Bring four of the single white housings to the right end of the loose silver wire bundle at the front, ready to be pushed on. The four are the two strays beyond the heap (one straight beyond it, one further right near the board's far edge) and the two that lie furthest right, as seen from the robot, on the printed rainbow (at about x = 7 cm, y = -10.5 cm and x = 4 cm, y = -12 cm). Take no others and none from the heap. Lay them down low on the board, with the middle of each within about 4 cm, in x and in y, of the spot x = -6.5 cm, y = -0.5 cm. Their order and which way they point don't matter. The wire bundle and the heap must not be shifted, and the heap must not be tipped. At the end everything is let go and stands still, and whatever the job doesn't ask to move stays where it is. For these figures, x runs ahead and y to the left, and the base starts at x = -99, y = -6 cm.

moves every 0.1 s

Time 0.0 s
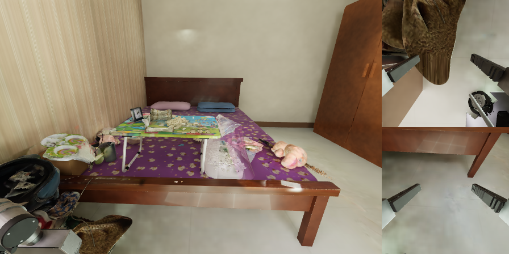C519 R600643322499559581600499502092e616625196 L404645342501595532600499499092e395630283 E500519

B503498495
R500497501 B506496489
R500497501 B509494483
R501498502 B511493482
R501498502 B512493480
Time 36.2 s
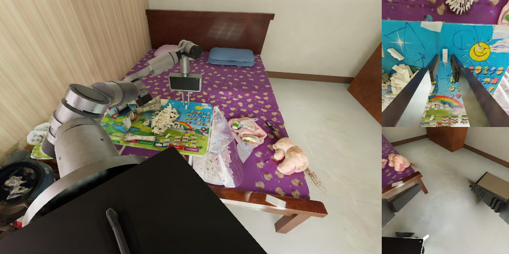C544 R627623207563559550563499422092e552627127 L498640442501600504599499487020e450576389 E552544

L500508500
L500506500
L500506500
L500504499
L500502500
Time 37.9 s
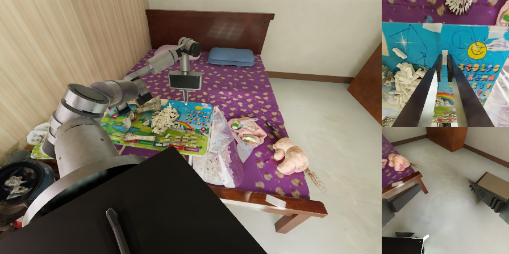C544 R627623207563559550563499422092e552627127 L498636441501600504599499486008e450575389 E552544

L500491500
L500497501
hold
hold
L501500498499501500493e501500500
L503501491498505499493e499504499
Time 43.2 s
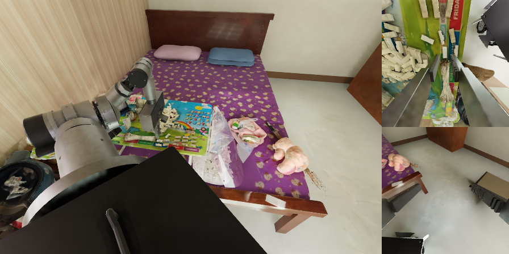C544 R627623207563559550563499422092e552627127 L467635376500600500485500401020e417602368 E552544

hold
L502499503500498500500e501499501
L505499509500493499500e503498503
L510499516500486498500e506498505
L514498524499479497500e510498507
L517498532498474497500e514497509
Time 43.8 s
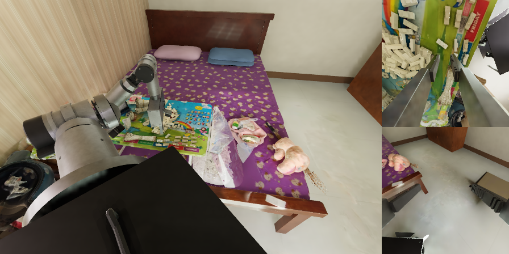C544 R627623207563559550563499422092e552627127 L472634385503600499510498401020e420601371 E552544

L519498539498469497500e516495511
L519497544498465497500e518493512
L516497548498462497500e519492512
L514497551498460497500e520491513
L511498552498459498500e521488513
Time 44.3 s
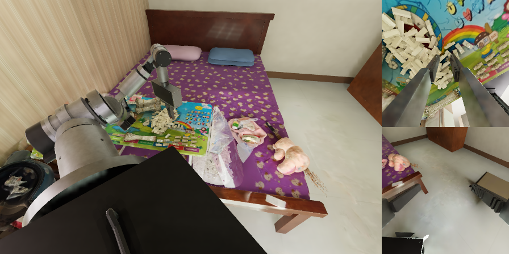C544 R627623207563559550563499422092e552627127 L481634409509600498572492431020e430597377 E552544

L507499551498458500500e521486514
L503499549497458501500e521484514
L499499546497460501500e520484513
L495499541498462502500e518484511
L492499536499465503500e516483510
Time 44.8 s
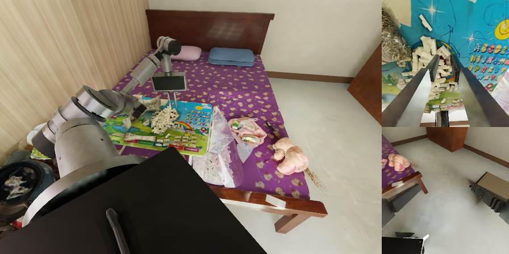C544 R627623207563559550563499422092e552627127 L480634433506600500600494501020e441589383 E552544

L490499532499468503500e515483509
L489499527499471503500e513484508
L489499521499476503500e511486506
L490499516500481503500e508489505
L492499511500486502500e505492503
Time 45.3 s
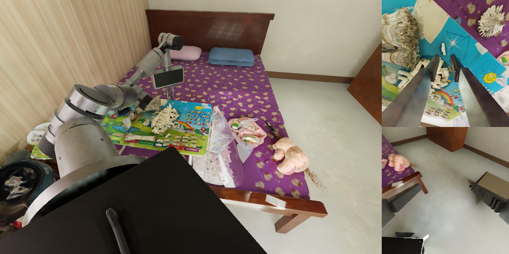C544 R627623207563559550563499422092e552627127 L475634444501600500590499543020e446582386 E552544

L496499506500492501500e503495502
L499499502e501498501
hold
hold
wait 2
L498504500500499500500
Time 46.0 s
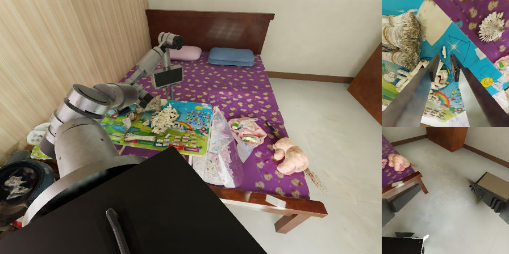C544 R627623207563559550563499422092e552627127 L474634445500600500587500549020e447581387 E552544

L497509501500497500500
L498512500
L499513500
L499514500
L500512500
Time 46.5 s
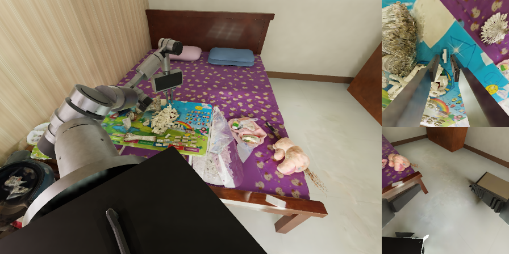C544 R627623207563559550563499422092e552627127 L474641446500600501586499552020e446584386 E552544

L500508499
L500506500
L500506500
L500503500
L500502500
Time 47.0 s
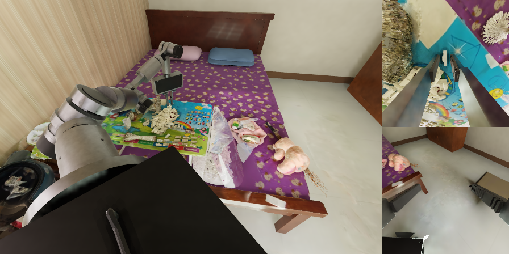C544 R627623207563559550563499422092e552627127 L474643446500600501586500552020e446586385 E552544

L500501500500500500480
L499500500500500500480
L500499500500500500490
L500499500500500500495
L500500500500500500495
L500500500500500500495
L500494500
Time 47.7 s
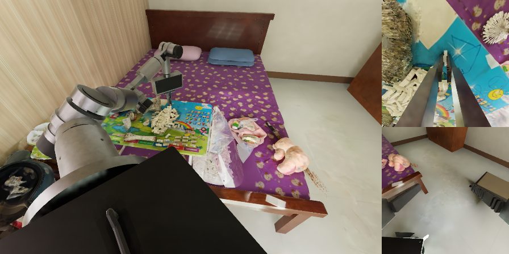C544 R627623207563559550563499422092e552627127 L474644446500600501585499552006e446586385 E552544

L500488500
L500485500
L500485500
L500485500
L500485500
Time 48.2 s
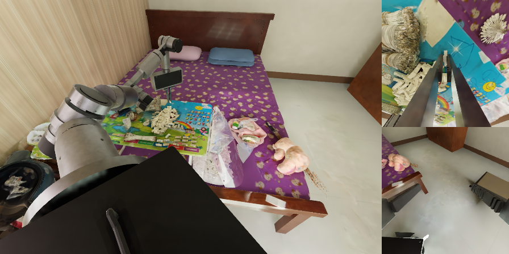C544 R627623207563559550563499422092e552627127 L473637446500600500586500552006e447583386 E552544

L500491500
L500497501
hold
hold
L501499499500502500495e500500500
L504499496500506499495e499502499
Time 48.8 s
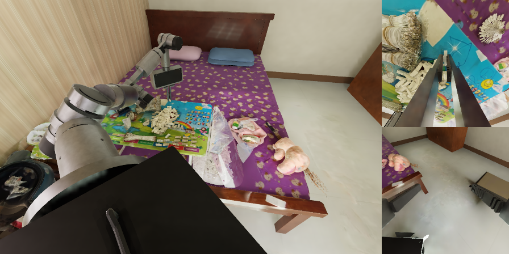C544 R627623207563559550563499422092e552627127 L474635446501600501587499550006e446582386 E552544

L507500491500511498495e497506498
L509500486500517498495e496509496
L510500482500522498495e494511495
L511500478500527497495e492513494
L511500473500531497495e491515492
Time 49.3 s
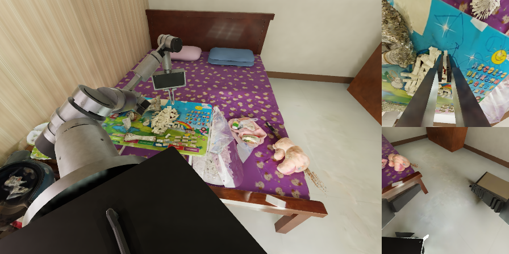C544 R627623207563559550563499422092e552627127 L479634438505600500598495518006e444587385 E552544

L509500468501533498495e489516491
L507500465501536498495e487517490
L503501461501538498495e486517489
L500500459502539498495e485517488
L496501457502540499495e484516487
